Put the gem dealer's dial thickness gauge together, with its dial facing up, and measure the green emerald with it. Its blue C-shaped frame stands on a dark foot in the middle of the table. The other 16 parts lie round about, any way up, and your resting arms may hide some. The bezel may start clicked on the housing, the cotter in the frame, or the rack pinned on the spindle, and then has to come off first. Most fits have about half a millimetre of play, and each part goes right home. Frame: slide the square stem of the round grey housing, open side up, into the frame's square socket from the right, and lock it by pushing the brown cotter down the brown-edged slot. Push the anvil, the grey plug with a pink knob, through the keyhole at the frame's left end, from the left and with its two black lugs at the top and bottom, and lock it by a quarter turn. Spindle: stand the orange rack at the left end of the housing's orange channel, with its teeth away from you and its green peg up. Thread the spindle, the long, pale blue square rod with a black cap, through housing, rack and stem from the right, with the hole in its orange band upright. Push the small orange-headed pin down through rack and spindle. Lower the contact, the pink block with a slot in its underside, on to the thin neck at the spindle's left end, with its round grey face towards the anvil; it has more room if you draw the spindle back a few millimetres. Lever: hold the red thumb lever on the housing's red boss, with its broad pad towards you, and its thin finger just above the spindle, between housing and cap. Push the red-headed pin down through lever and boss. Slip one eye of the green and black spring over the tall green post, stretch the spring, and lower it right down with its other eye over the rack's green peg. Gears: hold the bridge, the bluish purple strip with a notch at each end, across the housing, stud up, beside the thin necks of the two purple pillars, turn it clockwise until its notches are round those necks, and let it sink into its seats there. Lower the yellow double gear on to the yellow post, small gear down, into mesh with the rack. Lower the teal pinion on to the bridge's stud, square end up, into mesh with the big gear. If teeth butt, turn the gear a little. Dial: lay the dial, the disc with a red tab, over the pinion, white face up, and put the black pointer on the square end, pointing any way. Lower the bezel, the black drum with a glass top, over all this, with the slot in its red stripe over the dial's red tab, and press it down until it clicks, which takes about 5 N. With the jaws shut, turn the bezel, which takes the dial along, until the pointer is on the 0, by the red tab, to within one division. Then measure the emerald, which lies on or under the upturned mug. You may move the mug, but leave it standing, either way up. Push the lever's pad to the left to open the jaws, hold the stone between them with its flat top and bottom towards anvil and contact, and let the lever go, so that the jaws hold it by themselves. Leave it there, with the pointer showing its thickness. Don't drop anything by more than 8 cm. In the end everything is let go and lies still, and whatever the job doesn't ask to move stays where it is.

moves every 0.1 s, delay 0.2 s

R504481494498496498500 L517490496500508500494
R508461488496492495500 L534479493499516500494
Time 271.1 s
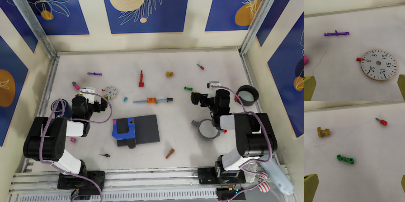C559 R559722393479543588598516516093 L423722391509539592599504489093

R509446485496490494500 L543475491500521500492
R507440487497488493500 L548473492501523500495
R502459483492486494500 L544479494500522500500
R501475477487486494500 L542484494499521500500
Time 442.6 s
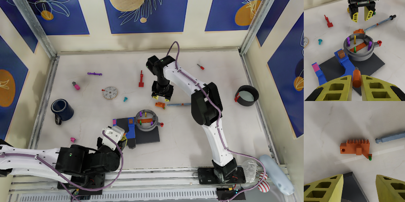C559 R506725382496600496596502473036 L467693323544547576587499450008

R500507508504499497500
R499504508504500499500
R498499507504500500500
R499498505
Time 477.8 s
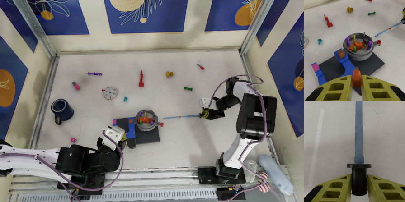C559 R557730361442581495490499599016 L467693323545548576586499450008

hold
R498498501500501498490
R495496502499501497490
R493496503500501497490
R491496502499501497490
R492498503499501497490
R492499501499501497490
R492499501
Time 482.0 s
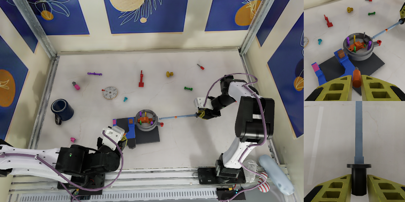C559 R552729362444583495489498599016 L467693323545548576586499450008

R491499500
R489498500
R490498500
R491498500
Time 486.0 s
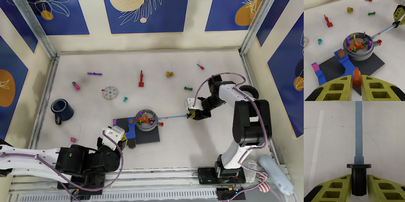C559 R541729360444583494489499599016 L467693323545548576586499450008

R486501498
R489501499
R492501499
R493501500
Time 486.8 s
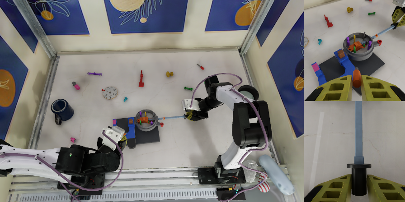C559 R538729359444583495490500600016 L467693323545548576586499450008

R498501501
hold
hold
hold
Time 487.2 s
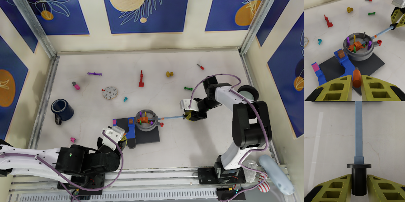C559 R536729359444582495490499599016 L467693323545548576586499450008

hold
R500500500
R499501500
R500501501
R501501502
R496500502
R490500502500501500490
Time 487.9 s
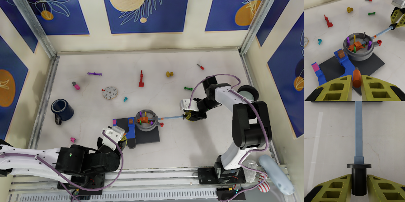C559 R536729359444582496490498599016 L467693323545548576586499450008

R486500501
R484500501
R484500501
R485500501
R485500501
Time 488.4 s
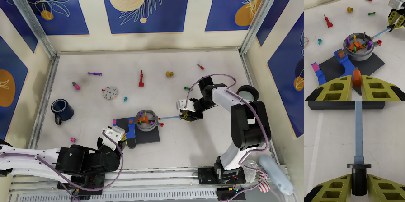C559 R531729359444582495489499599016 L467693323545548576586499450008

R485500501
R485499501
R485499501
R483499500
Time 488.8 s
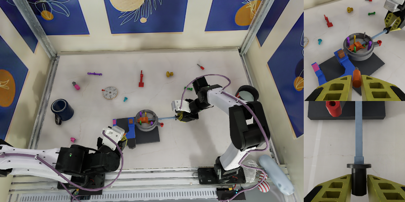C559 R526729358443582495490499599016 L467693323545548576586499450008

R480500500
R482500501
R484501501
R484501501
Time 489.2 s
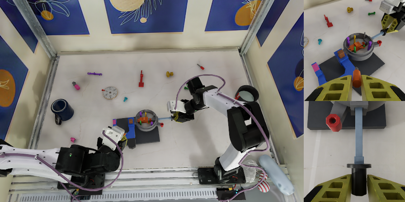C559 R521728358444583495491499600016 L467693323545548576586499450008

R483501501
R482501501
R482501501
R482502501
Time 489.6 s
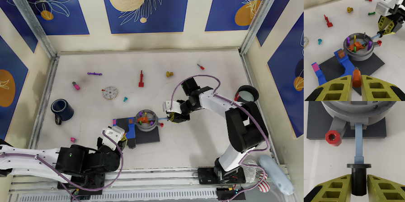C559 R517728357444583496491499600016 L467693323545548576586499450008

R484502501
R485502501
R489502501
R488502500
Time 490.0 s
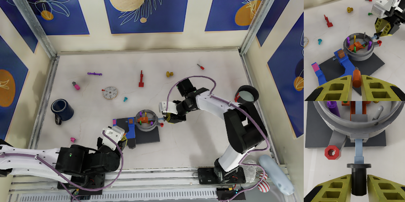C559 R512728357444583497491497600016 L467693323545548576586499450008

R487502500498499500490
R485502499
R486502499
R488503499497498500490
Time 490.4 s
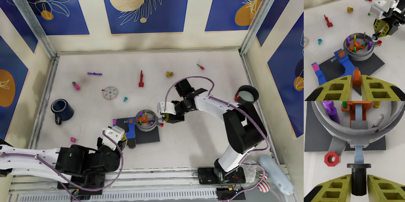C559 R510728357444583498491496600016 L467693323545548576586499450008

R490503499497498500490
R491503499497498500490
R492503499497498500490
R492503499497498500490
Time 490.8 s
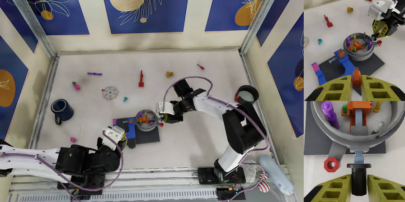C559 R509728356444583499491496600016 L467693323545548576586499450008

R492503499497498500490
R494503500
R498502500
R498503499
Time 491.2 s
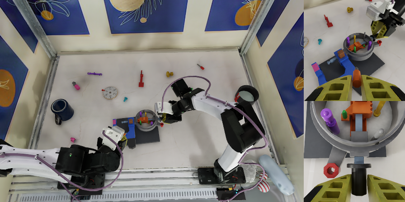C559 R508728356444583497491497600016 L467693323545548576586499450008

R498503499
R498503499
R498503499
R498503499
R498503499
R498503499
R498503499
R498503499
R499502499
R500502499
hold
R501502499500500500490
R502501500
R502501500
R502501500
R502501500
R502501500
R502501500
R502501500
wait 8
R501501500
R500501500
R500501500500500500505
R500501500
R500501500500500500508
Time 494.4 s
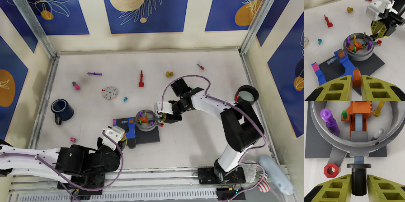C559 R508728356444583496491498600016 L467693323545548576586499450008

hold
hold
hold
hold
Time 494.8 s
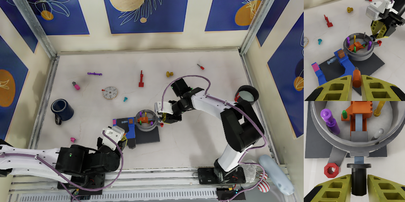C559 R508728356444583496491498600016 L467693323545548576586499450008

R500500500500500500514
hold
R501501501501501499495
R502502501500501498488
R502502501501501497493
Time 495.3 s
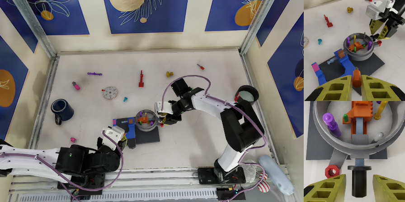C559 R507728356443582495490499599029 L467693323545548576586499450008

R502502501
R502502501
R502501501
R502501501
R502501501
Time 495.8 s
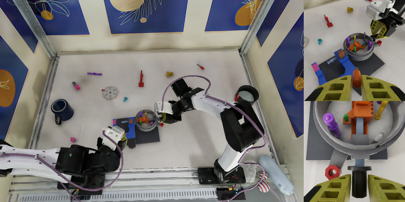C559 R507728356443582495490498599017 L467693323545548576586499450008

hold
hold
hold
hold
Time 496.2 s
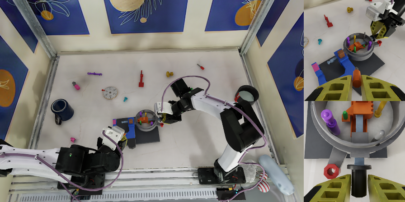C559 R507728356444583496490498599017 L467693323545548576586499450008

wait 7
R499499501
R499499501
R499498501
R499498501
R499498501
R499499501
R500500500
R500500500500500500510
R500500500500500500510
R500500500500500500506
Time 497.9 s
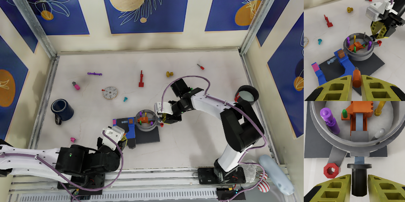C559 R508728356445583496490498600019 L467693323545548576586499450008

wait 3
R500494500
R500488499
R501478499
R501468499
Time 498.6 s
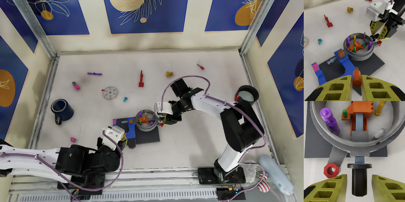C559 R508728356445583496491498600026 L467693323545548576586499450008

R501472499
R501479498
R502490496
R502494497
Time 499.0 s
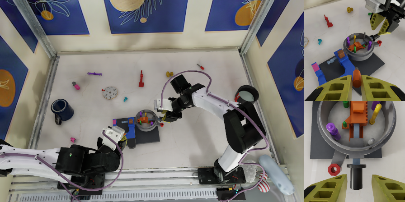C559 R507722357445583496491498600026 L467693323545548576586499450008

R501494498
R501494499
R500493500
R500495500
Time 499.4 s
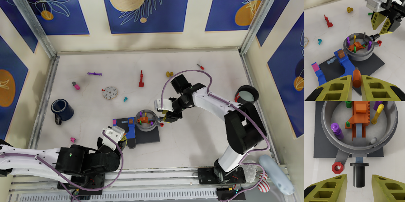C559 R508722356445584495491500600026 L467693323545548576586499450008

R500497500
hold
hold
hold
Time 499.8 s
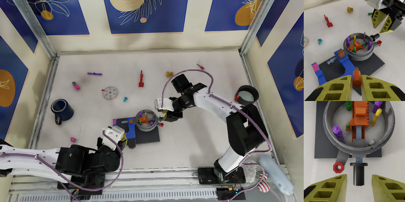C559 R508720356445583496491498600026 L467693323545548576586499450008

R507499499499501508500 L502502507495494500492
R513497498498502515500 L505503513490488500492
R519498496497502522500 L508503518485483499492
R520497498499502526500 L509503518482481497492
R515497497500500529500 L508504517480481496492
R512495497502498530500 L507507515479481496492
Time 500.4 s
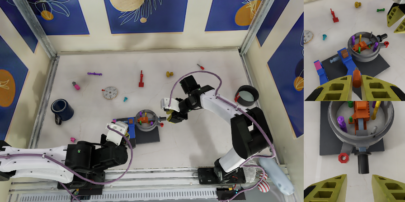C559 R514720355436577496496502600026 L469694328534554577592498461008

R512493497503498531500 L506508515479481496492
R513493497504498531500 L506509514479481496492
R514495496503498532500 L505511514479481497492
R514498495503498532500 L505512513479481497492
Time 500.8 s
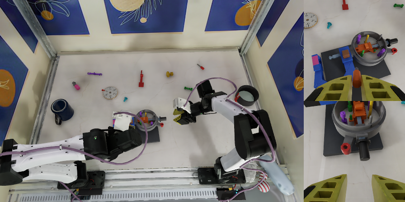C559 R519720354422562497500505600026 L472695334521566573597492479008

R508501494501498524500 L505512512479480498492
R502501493502498517500 L504513512479480498492
R498498494503498511500 L504513512478480499492
R498501496502498508500 L502515511478479499492
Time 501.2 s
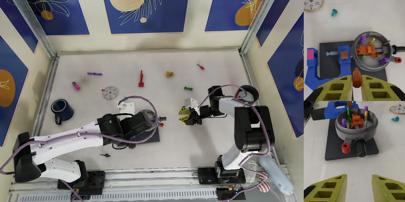C559 R525719354409541500502504600026 L475698341509578563599488501008

R500503496500499506500 L502515510478479499492
R500504496499499505500 L501517508478479500492
R500505496499499504500 L500517508477479500492
R500504497 L500516506478480500492
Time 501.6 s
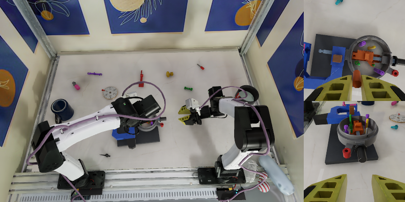C559 R524718354406535499500500600026 L479702349499588547596488526008

R501502499 L497513501482485501492
L495514495485489502492
L494514491488492502492
L494514493490493502492
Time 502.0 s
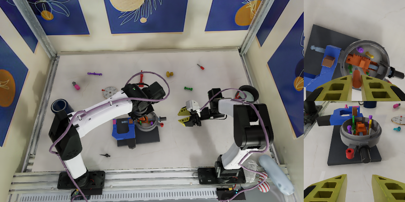C559 R524719353405532498499501600026 L481705354494594533590491543008

L494514495491494502492
L494513496492494502492
L495513497492494502492
L496514497492495502492
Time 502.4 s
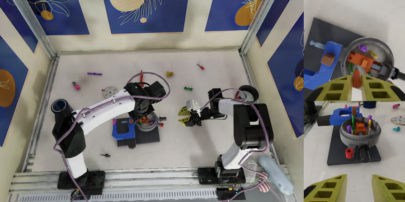C559 R524719353405532499499501600026 L481708354492596527588494547008

L496511497493496501492
L496507497494496501492
L496505497495497501492
L497504496496497501492
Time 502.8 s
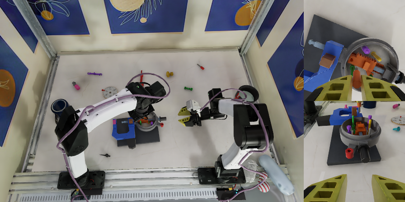C559 R524719353405532498499501600026 L481711354491597524587496549008

L496504496496497501492
L496504497496497501492
L496504497496498501492
L496503497496498502492
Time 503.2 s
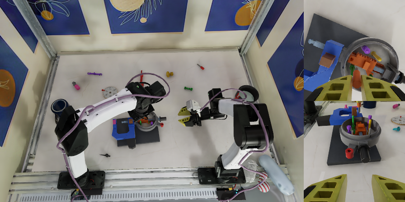C559 R524719353405532498499501600026 L481711354491597523586496550008

L497501497
L498500497
L498500498
hold
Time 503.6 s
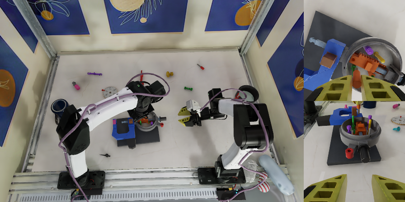C559 R524719353405532498499501600026 L480712354490597520585498552008

hold
hold
hold
L499503503
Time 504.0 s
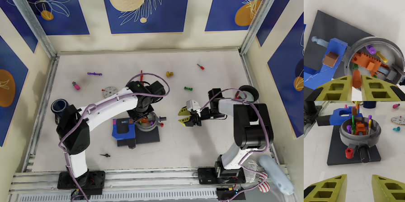C559 R524719353405532498499501600026 L480712353489598519585499552008

L498507505501499501492
L498510505
L499513505
L500514504
L499515503
L498516502
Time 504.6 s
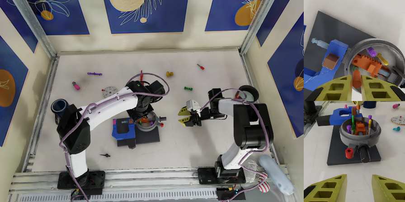C559 R524719353405532498499501600026 L479713354489598519585500553008

L498516501
L499513502501500501492
L500509503
L501506504
